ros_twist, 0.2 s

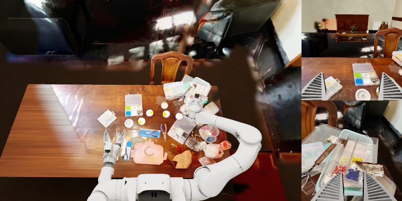R 621 -366 226, 63 -32 -71, -27 -95 19, 44. L 345 256 278, 94 -1 -35, -1 -100 1, 119. Camera 50 21 1415, 42 -1 -91, 0 -100 1

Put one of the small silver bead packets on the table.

right_twist: {linear: {x: -0.073, y: 0.092, z: 0.128}, angular: {x: 0.01, y: 0.04, z: -0.02}}
right_gripper: {position: 0.039}
left_twist: {linear: {x: 0.000, y: 0.000, z: 0.000}, angular: {x: 0.00, y: 0.00, z: 0.00}}
left_gripper: {position: 0.119}
